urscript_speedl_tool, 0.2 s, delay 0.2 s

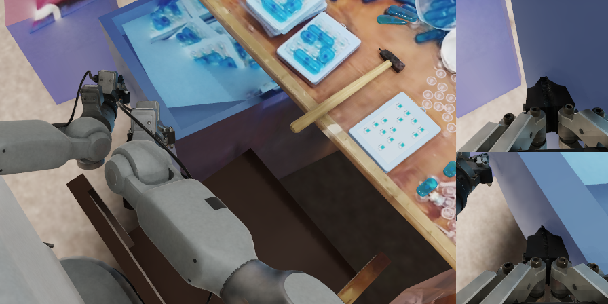R -150 955 475, -1 79 61, 100 -1 3, 0. L -277 1099 688, 5 55 83, 100 0 -6, 0. Camera 777, 0 92 40, 100 0 0

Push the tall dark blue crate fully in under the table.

speedl(in_tool([0.007, 0.017, 0.000, -0.01, -0.03, -0.01]), a=5) # right
rq_move(255) # right
speedl(in_tool([0.006, 0.015, 0.003, 0.00, -0.01, 0.01]), a=5) # left
rq_move(255) # left
